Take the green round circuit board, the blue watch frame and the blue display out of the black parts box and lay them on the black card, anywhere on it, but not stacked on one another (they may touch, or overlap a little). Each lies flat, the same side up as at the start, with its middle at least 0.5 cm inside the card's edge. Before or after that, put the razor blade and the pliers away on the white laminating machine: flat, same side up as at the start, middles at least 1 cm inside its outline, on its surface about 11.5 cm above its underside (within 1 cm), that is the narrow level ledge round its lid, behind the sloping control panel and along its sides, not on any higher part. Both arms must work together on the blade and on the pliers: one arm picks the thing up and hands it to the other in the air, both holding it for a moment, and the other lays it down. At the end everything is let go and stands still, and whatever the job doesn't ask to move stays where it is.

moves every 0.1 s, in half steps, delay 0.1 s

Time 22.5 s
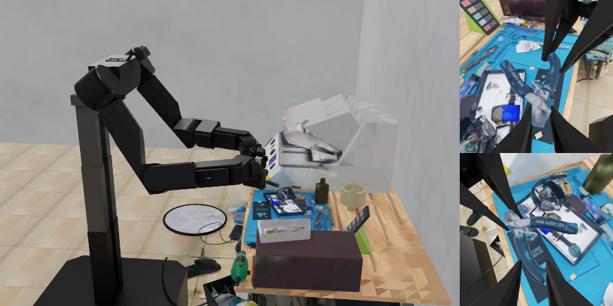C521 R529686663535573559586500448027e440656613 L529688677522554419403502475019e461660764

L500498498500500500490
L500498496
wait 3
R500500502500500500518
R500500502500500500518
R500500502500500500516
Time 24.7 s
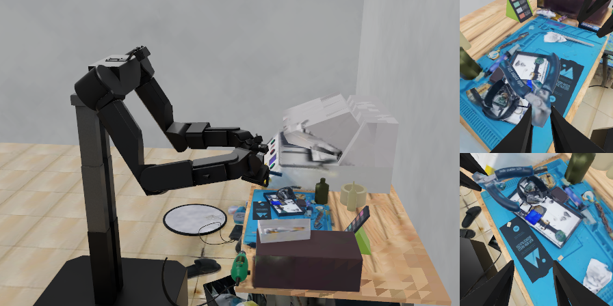C521 R531681657540578548576501435043e439656613 L532683694544555429415500447019e448667770

R525538578490540519500 L518452593497450492490
R528538569488540519500 L524464588497448494490
R527540563488542519500 L528478573496448496490
R529544563488542521500 L532484557496448496490
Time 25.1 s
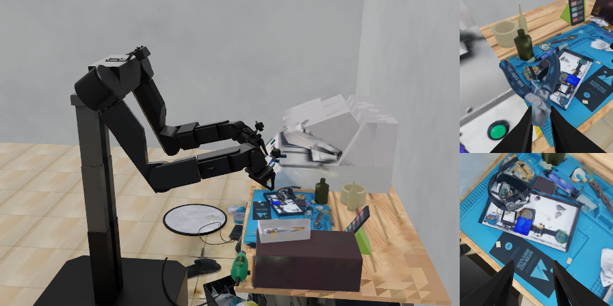C521 R538688666542587525548502412043e444660629 L539676715570553452442502418019e438673771

R529548561490532519500 L535494546496450498490
R526552557494520515500 L541498546496450498490
R515564541495508511508e534476533 L546510535496462498490
R505572528497502508508e524480516 L551520523496476500490
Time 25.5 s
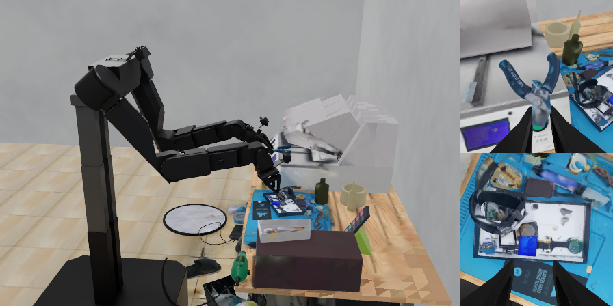C521 R544696675539592511527500404044e451658642 L547675727584550480476501403019e437675763

R497550512497498506504 L554528516500488502490
R493524509499498506500 L556536512
R498504514 L537536504
R498502514 L517532506501498506490
